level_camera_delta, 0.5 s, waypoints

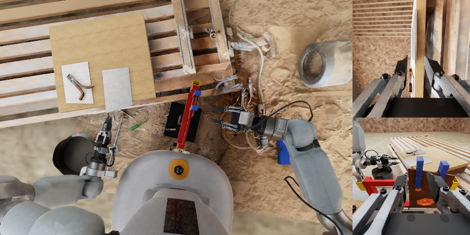R 119 749 76, -95 21 24, 25 1 97, 32. L -293 918 70, 21 3 98, 1 100 -3, 28. Camera 1233, 0 100 8, 100 0 0

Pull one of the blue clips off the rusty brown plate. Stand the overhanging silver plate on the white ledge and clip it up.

R494497510500500500500 L495504499503500501501
